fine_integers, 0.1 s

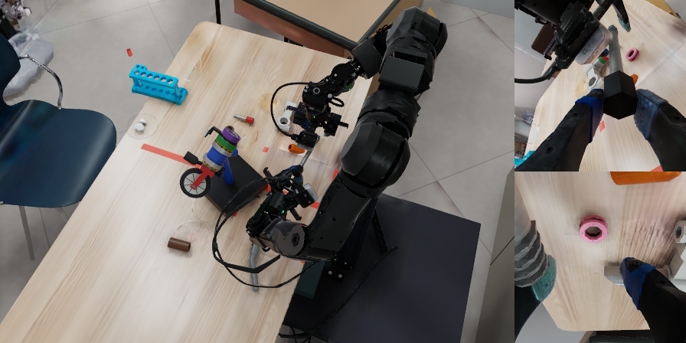R 181 -185 55, 0 -26 -97, 100 0 0, 46. L 178 -1 104, -6 -99 -13, -62 14 -77, 21. Camera -20 739 1240, 21 -52 -83, -93 -38 0
18076,-18538,5503,20794,20874,-2700,4600,17805,-136,10422,6218,-19649,16848,2064

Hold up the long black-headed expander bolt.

18047,-18514,5478,20806,20881,-2691,4724,17780,492,11250,6177,-19650,17080,0
